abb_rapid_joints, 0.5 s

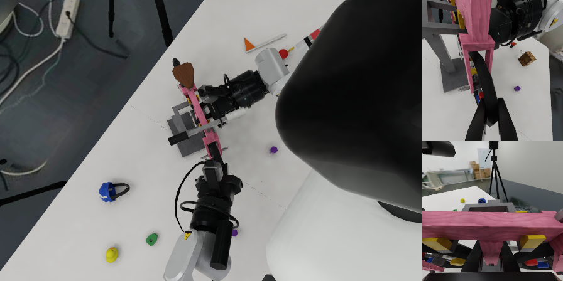R joints -34 -50 65 -95 131 13 82, 325 -34 172, 49 80 -34, 85 -53 -4, 22. L joints -26 66 -70 -124 -11 11 26, 186 57 168, 34 -81 -48, -78 -53 34, 16. Camera 187 109 928, 9 -13 -99, -82 -57 0
T_ROB_R: MoveAbsJ [-33.9,-50.4,65.1,-95.1,130.8,13.1,81.7], vmax, fine, tool0;
T_ROB_R: g_MoveTo 22.1;
T_ROB_L: MoveAbsJ [-26.4,66.0,-69.7,-124.2,-10.7,11.5,25.6], vmax, fine, tool0;
T_ROB_L: g_MoveTo 16.0;

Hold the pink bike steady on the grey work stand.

T_ROB_R: g_MoveTo 0.0;
T_ROB_L: MoveAbsJ [-22.6,64.4,-67.3,-126.1,-12.8,15.3,25.7], vmax, fine, tool0;
T_ROB_L: g_MoveTo 0.0;
